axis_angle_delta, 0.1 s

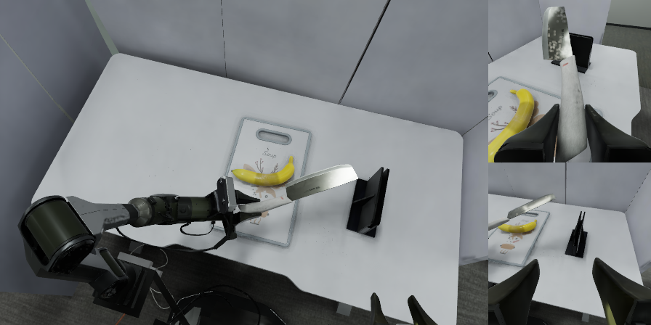R 113 -275 261, 85 20 -49, 24 -97 3, 60. L 241 28 140, 38 -82 -42, -91 -42 1, 29. Camera 23 -11 945, 37 11 -92, 29 -96 0

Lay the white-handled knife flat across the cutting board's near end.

right gripper: 6.0
left position: -1.4 6.3 -3.6; rotation: 0.69 -0.44 -0.57 19.8; gripper: 0.0
